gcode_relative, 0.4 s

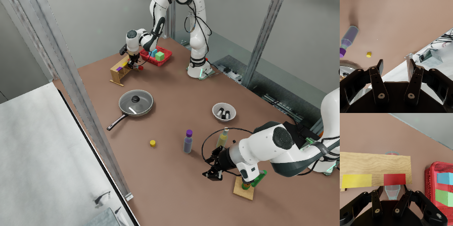R 412 -851 86, -9 -31 -95, -90 -37 21, 68. L 676 244 319, 30 -41 -86, 81 59 1, 59. Camera 1019 443 1100, -39 -52 -76, -80 61 0

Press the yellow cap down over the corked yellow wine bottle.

T1 G91 G1 X8.0 Y24.1 Z43.8 A0.8 B0.3 C3.3 S68.3
T2 G91 G1 X0.0 Y0.0 Z0.0 A0.0 B0.0 C0.0 S57.6
